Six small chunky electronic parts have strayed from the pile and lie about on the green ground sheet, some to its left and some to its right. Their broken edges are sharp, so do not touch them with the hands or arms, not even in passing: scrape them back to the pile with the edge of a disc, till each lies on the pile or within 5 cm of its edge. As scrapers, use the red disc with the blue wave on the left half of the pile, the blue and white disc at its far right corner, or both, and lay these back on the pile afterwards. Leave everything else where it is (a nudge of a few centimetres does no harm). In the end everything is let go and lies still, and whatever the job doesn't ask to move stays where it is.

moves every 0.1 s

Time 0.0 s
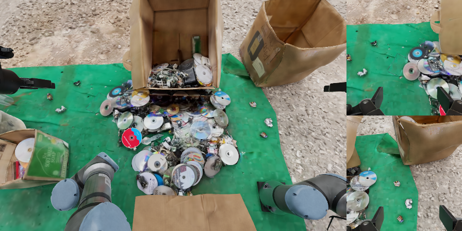C567 R645617328500587549600501498088 L376619333502588548600498500088

L509511499496506498495
L517523499492512496495
L530540498486522494487
L541554498481530492487
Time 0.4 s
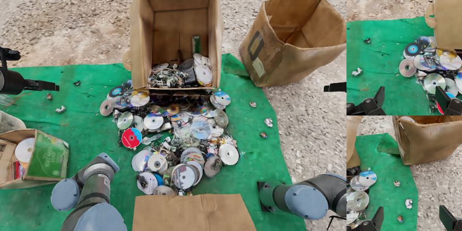C567 R645617328500587549600501498088 L378622333506589544600496494083

L548564497477536490484
L553570496475539489485
L555573495474541488484
L556574495474542488485
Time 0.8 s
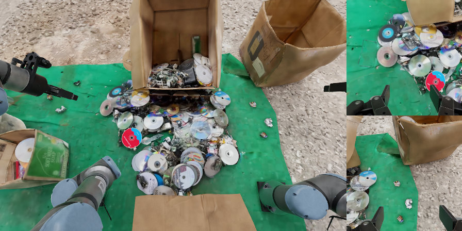C567 R645617328500587549600501498088 L391640332526595518591482463068

L556574494474542488483
L556574494474542488484
L556574494474542488483
L555574494473542488485
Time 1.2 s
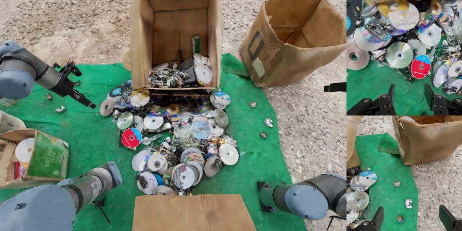C567 R645617328500587549600501498088 L405658331537592486571463441052

L555574494473542488484
L555574495473542488485
L554576494474541488485
L554579494475540489486
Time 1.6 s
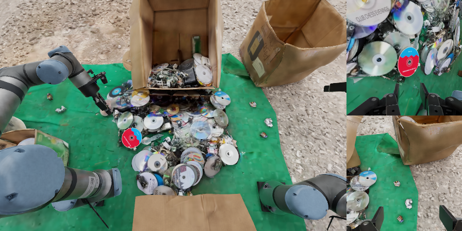C567 R645617328500587549600501498088 L416673331536583457547444431038

L549581493479534491490
L545583493483527492492
L537577493488519495500
L530570493492513496500
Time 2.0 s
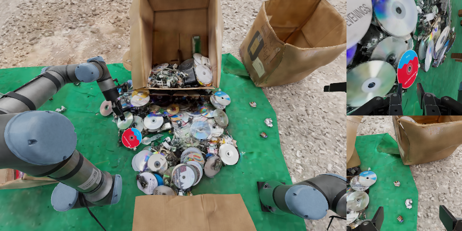C567 R645617328500587549600501498088 L429695329527571435522429433028

L520551495495508498500
L513534495497504499500
L507519497
L504510498
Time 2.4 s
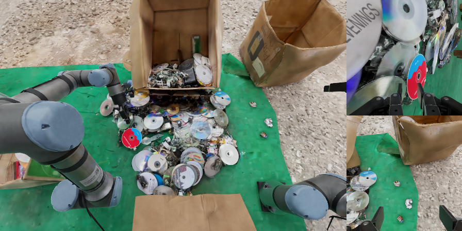C567 R645617328500587549600501498088 L433705328524568431518427434028

L502505499
L501503499
hold
hold
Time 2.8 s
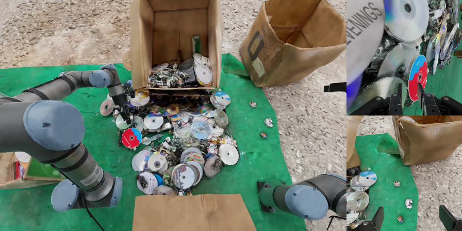C567 R645617328500587549600501498088 L433706328524568431518427434028

hold
hold
hold
hold
L497496497501494499500
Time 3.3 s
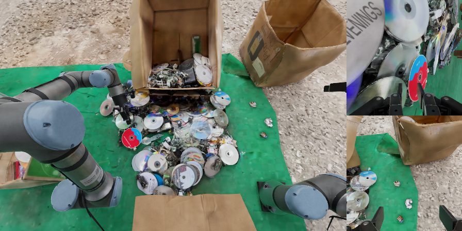C567 R645617328500587549600501498088 L433706328524568431518427434028

L494492495502488499500
L488489490503477498500
L484487486505469498500
L479490482505462497500
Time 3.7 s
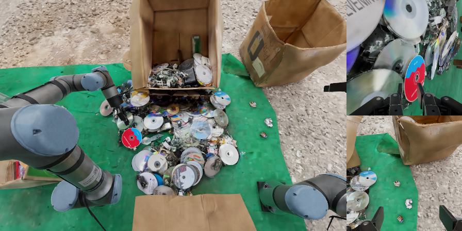C567 R645617328500587549600501498088 L431704326533569435525428436028

L476494479506459497500
L474497477506457497500
L473500477506456497500
L473504477506456497500
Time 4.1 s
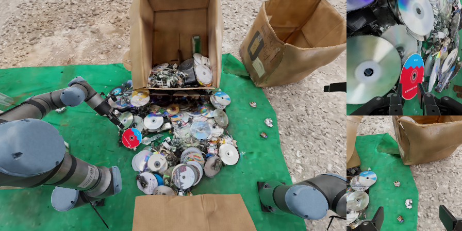C567 R645617328500587549600501498088 L425703320556570457547430446028

L473508477506457497500
L476514480505462498500
L479519483504467498500
L486516489503477499500
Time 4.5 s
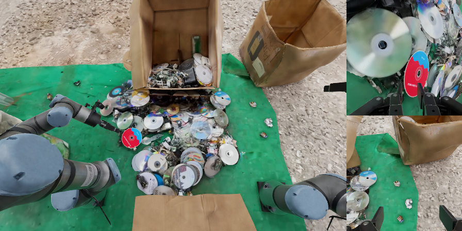C567 R645617328500587549600501498088 L419705315568570480560430461028

L491512493502486499500
L495507496501492500500
L497503498501496500500
L498501500
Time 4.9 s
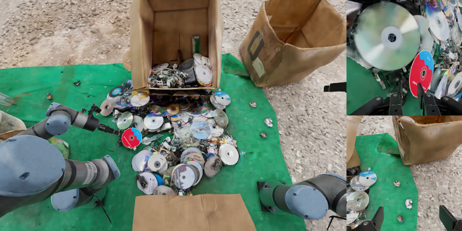C567 R645617328500587549600501498088 L417708313570570487563431466028

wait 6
L501500499
L502501499
L503501499500499500500
L504502498
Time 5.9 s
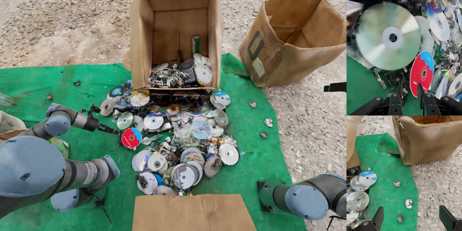C567 R645617328500587549600501498088 L417708314570570488564431466028

L504502498500498499500
L504502498500497499500
L504502498
L503502498
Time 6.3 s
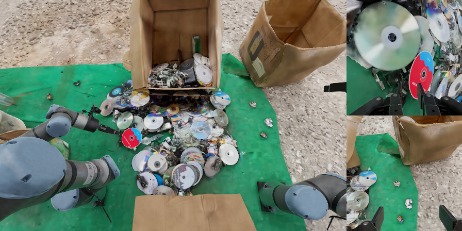C567 R645617328500587549600501498088 L418708313571570490564431467028

L503502498500497500500
L503502498
L503502498
L503503498500497500500
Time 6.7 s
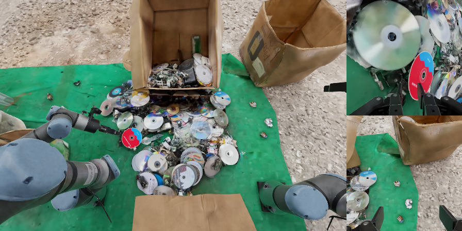C567 R645617328500587549600501498088 L419708313571570491565431468028

L503503498
L504503498500497499500
L504502498
L504502498501497499500
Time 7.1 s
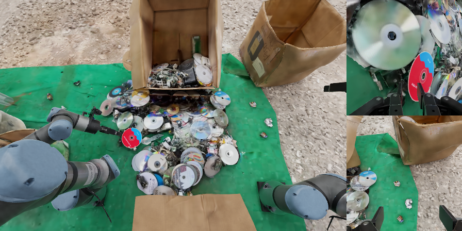C567 R645617328500587549600501498088 L420709312571570493565430470028

L503502498
L503502498501497500500
L503502498
L503502498500497500500
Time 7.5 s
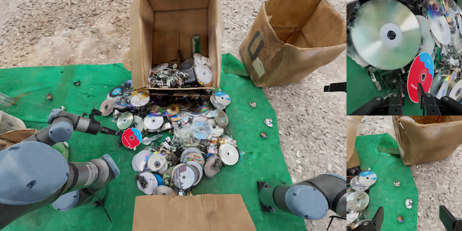C567 R645617328500587549600501498088 L420709312572570495565430470028

L503502498
L503502498
L503502498500497500500
L504502498
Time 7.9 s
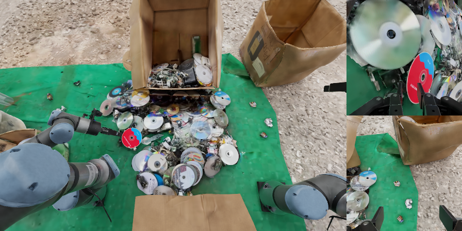C567 R645617328500587549600501498088 L421710312572570496566430472028

L504502498
L504502498
L503503498
L503503498
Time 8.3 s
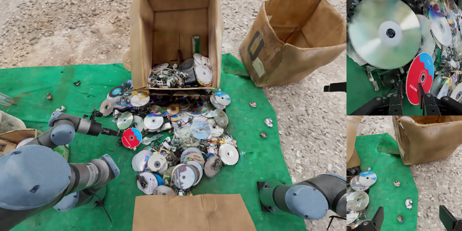C567 R645617328500587549600501498088 L422710311572570497566430473028

L503503498
L504502498
L504502498500499499500
L504502497
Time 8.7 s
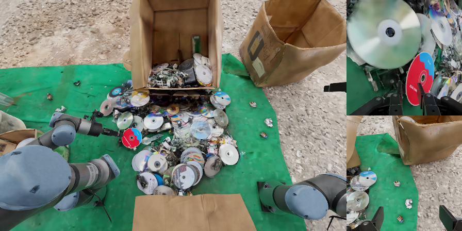C567 R645617328500587549600501498088 L423711311572570497566430473028

L504502498
L504503498
L503503499
L503503499
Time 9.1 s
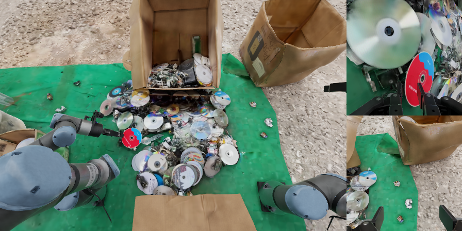C567 R645617328500587549600501498088 L423711311572569498566430473028

L504503499
L504503499
L504503499
L504503499
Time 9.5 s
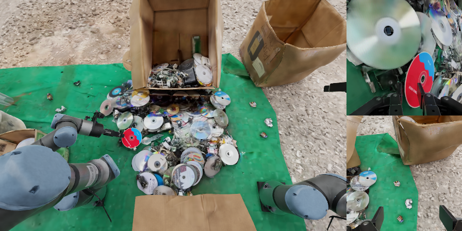C567 R645617328500587549600501498088 L424712310572569498566430473028

L503503499
L503503499
L503503499
L504503499
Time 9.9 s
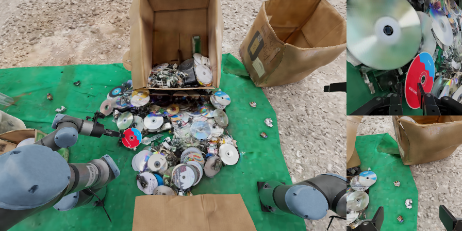C567 R645617328500587549600501498088 L425712310572569498566430473028

L504503499
L504503499
L504503499
L504503499
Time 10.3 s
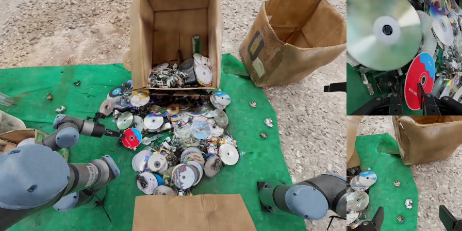C567 R645617328500587549600501498088 L425713310572569498566430473028

L504504499
L503503499
L503503499
L503503499
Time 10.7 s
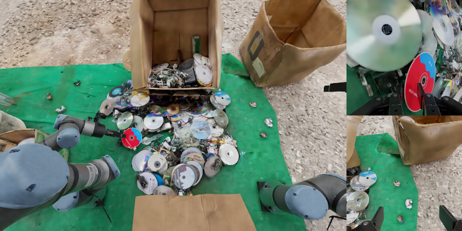C567 R645617328500587549600501498088 L426714310572569498566430473028

L504503499
L504503499
L504503499
L504503499
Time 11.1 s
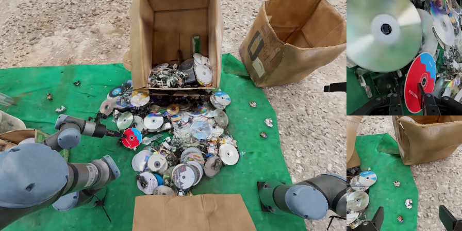C567 R645617328500587549600501498088 L427714310572569498566430473028

L504503499
L504503499
L503503499
L502502499
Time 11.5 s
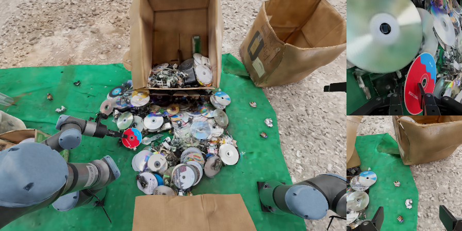C567 R645617328500587549600501498088 L427715310572569498566430473028

L502501499
L501501499
hold
L501500500499500500486
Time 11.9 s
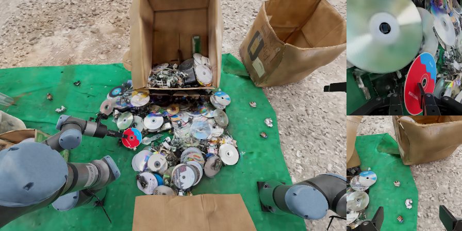C567 R645617328500587549600501498088 L428715310572569498566430473028

L501500500499500501486
L500498500499500501472
L500496500500500501472
L499496500500500501478
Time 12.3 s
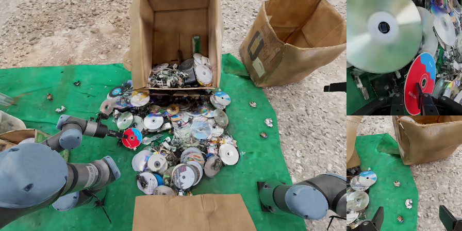C567 R645617328500587549600501498088 L428715310572569497566430474022

L499497500500500500478
L499498501500500500478
L499499501
hold
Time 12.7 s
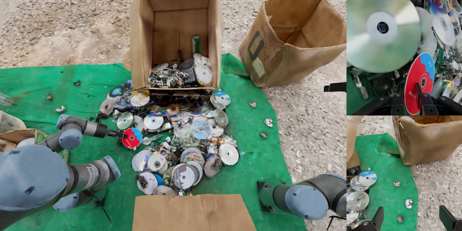C567 R645617328500587549600501498088 L428714310572569497566430474021

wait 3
L501489501
L504479501
L507468500
L510459500501500501481
L510448501501500504483
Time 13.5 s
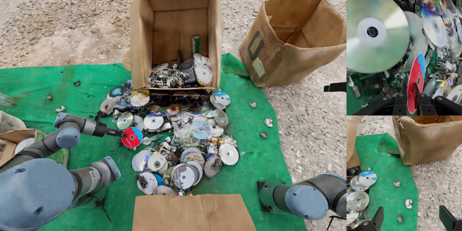C567 R645617328500587549600501498088 L430708310572569497567430474012

L510438502501499506486
L493429511500498512490
L476423518500497516493
L453433530500497520500
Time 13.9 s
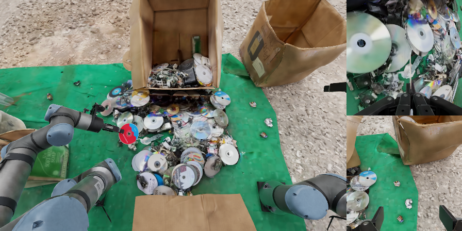C567 R645617328500587549600501498088 L429692312566575498572436475003

L434445540500496522500
L420457547500496523500
L411466551500496523497
L405475552500496523497
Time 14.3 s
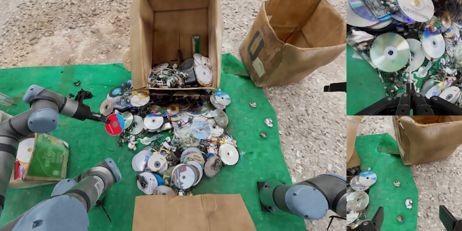C567 R645617328500587549600501498088 L412681322551586499584450477003

L401480551501496523497
L398488548501496522497
L395493545501496522497
L393500541500496521497
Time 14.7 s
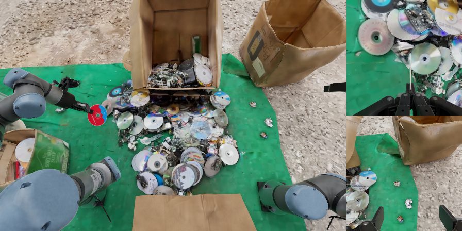C567 R645617328500587549600501498088 L388678334534594501592467480003

L391504538500496521497
L390508535500496520497
L390510534500497520497
L390511533500497520497
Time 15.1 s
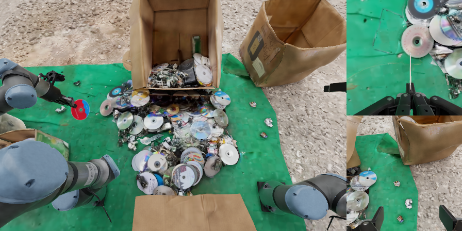C567 R645617328500587549600501498088 L362679343518598502597483483003

L390511533500497520497
L390511532500496520497
L390511532500496520497
L390512532500496520497
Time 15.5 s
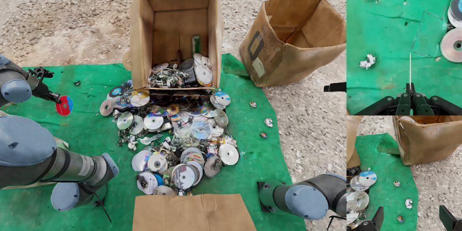C567 R645617328500587549600501498088 L336682351501600502599499486003

L390512532500497520497
L396518530500497517497
L402525528500498514497
L419530523500498510497
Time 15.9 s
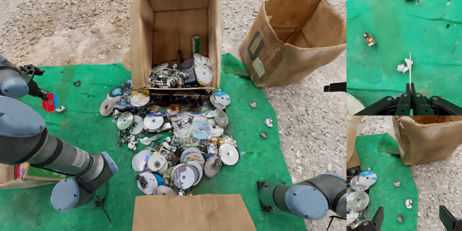C567 R645617328500587549600501498088 L312687358487599502598513488003

L434534518500499506497
L455527511500499503497
L472519506
L484510503
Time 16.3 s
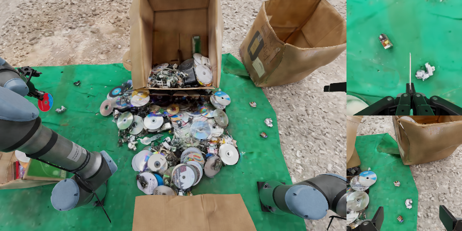C567 R645617328500587549600501498088 L300694362483599502598517489003

L491505501
L494501500
L496500500
L497499499
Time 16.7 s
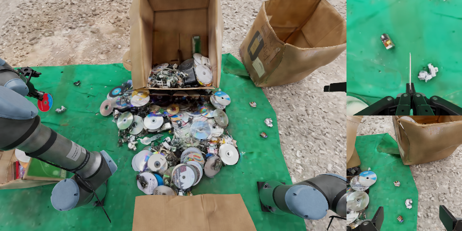C567 R645617328500587549600501498088 L298695362483599502598517489003

L498499499
hold
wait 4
L504508497500498501497
L507516494500497501497
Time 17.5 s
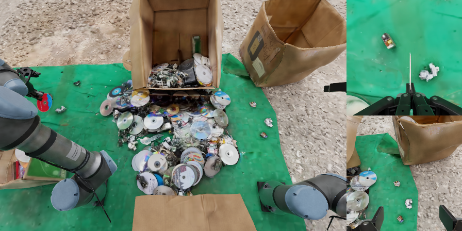C567 R645617328500587549600501498088 L297694362483599502598517489003

L509522491500495501497
L510525490500495500497
L512520492500496500497
L513515494
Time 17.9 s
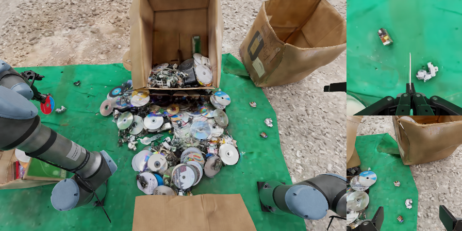C567 R645617328500587549600501498088 L300699359482598501598518493003

L521509496
L529505497
L543502497
L556501497
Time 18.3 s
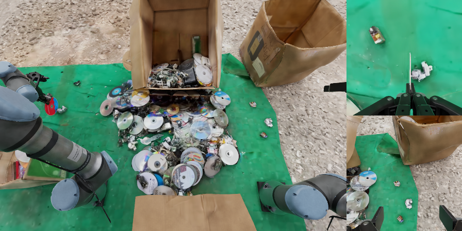C567 R645617328500587549600501498088 L304701359482598501598518494003

L567501496
L573501496
L577501495
L579501495
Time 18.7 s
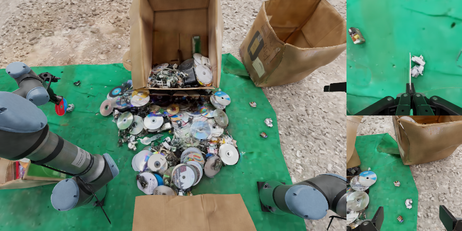C567 R645617328500587549600501498088 L323701358482598501598518494003

L580501495
L580501494
L580501494
L580501494
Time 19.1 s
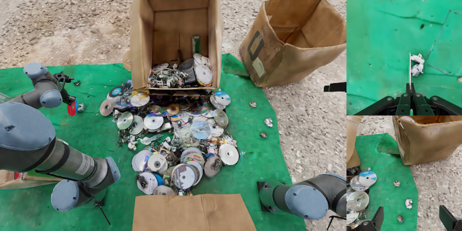C567 R645617328500587549600501498088 L342701357482598501598518494003

L580501494
L580501494
L573501494
L566501495
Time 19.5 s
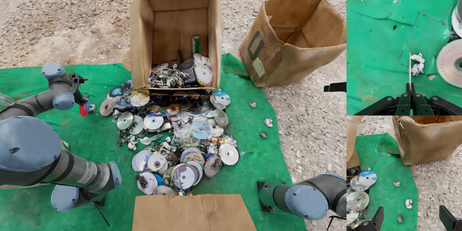C567 R645617328500587549600501498088 L360701356482598501598518494003

L543484496
L522468497
L487463505
L457463514
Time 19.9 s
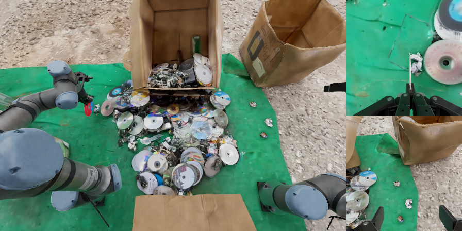C567 R645617328500587549600501498088 L366696356482598501598518494003

L430474522500501500497
L412484528
L402493531500502500497
L396499533
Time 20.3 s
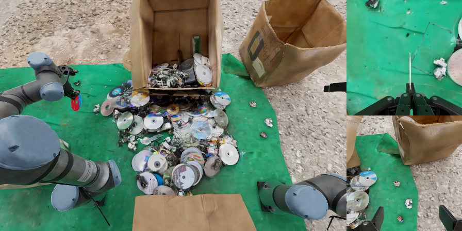C567 R645617328500587549600501498088 L347690362482598501598518494003

L393502533500502500497
L391503534
L391504534500502500497
L391504534
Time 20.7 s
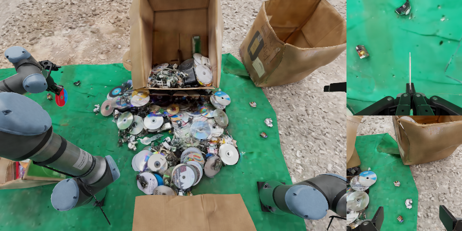C567 R645617328500587549600501498088 L322691370482598501598518492003

L391504534499502499497
L391504534
L391506534500502499497
L393508534
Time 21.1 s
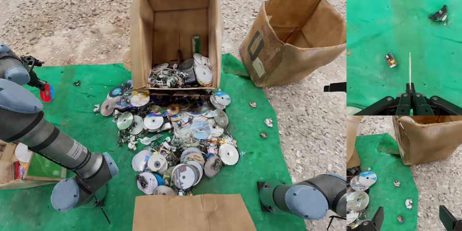C567 R645617328500587549600501498088 L299691377482598501598518491003

L407513529
L421518525
L446516517
L466513510
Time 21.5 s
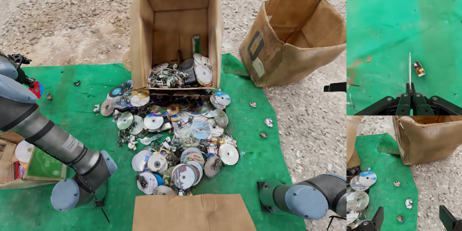C567 R645617328500587549600501498088 L276694384482598502598518490003

L482508505
L492505503
L496503501
L499503501
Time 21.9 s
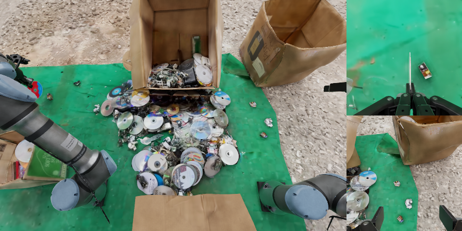C567 R645617328500587549600501498088 L272695385483598502598518490003

L500502500
hold
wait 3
L503508498
L506515496499501500497
